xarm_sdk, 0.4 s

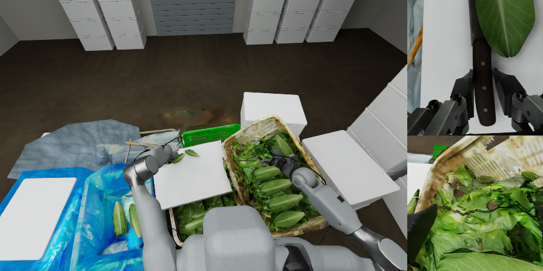R 541 -316 670, 79 23 -57, 29 -96 1, 100. L 679 315 425, 33 12 -94, -82 -45 -35, 21. Camera -46 71 1622, 62 -2 -78, -5 -100 -1
right.set_servo_cartesian([541.4, -316.0, 669.7, 178.7, -55.2, 18.1])
right.set_gripper_position(850)
left.set_servo_cartesian([679.1, 314.7, 425.0, -159.7, -3.0, -62.6])
left.set_gripper_position(178)

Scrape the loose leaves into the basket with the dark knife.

left.set_servo_cartesian([605.5, 276.3, 420.2, -163.1, -2.9, -69.8])
left.set_gripper_position(0)
